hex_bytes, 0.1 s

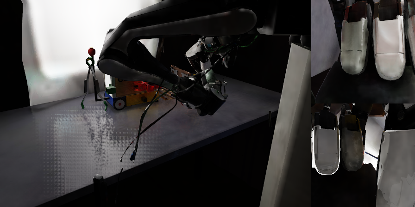R 197 303 1060, -17 98 6, 46 13 -88, 14, tips 41 90 66, 42 50 71, 27 74 5, 41 73 -7, 56 69 -19. L 118 340 867, -22 86 46, 53 -29 79, 35, tips 34 -103 74, 36 -43 77, 19 -74 13, 33 -75 -2, 47 -74 -14. Camera 412, 0 38 92, 100 0 0

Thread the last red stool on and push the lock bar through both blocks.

800800800800800800FFF8008008008008008008008008008008008008008008008947AA7F17DF79D739FFF800800800800800800800800800800800800800800800
